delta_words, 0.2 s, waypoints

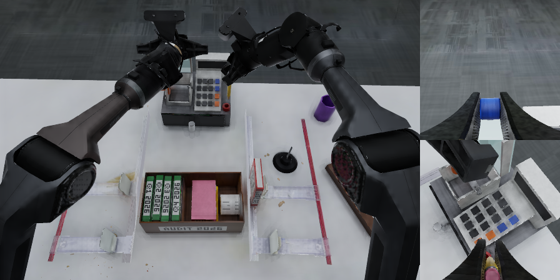R 44 492 513, -49 80 34, 54 -2 84, 7. L -84 484 602, 3 44 90, 100 0 -3, 16. Camera 692, 0 84 54, 100 0 0

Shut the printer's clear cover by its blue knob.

R left 2 down 9 near 3 tipnear 1 close 7 L right 2 near 1 tipnear 1 tipright 1 close 4
